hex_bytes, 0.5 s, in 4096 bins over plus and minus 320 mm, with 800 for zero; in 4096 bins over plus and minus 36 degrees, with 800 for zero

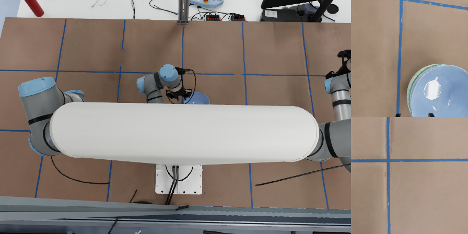R 885 1439 685, 9 100 0, 99 -9 -4, 88. L 27 1450 592, 20 98 -1, 98 -20 -2, 39. Camera 1626, 0 95 32, 100 0 0

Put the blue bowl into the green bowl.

8008008008008008000008018008048008008008D0
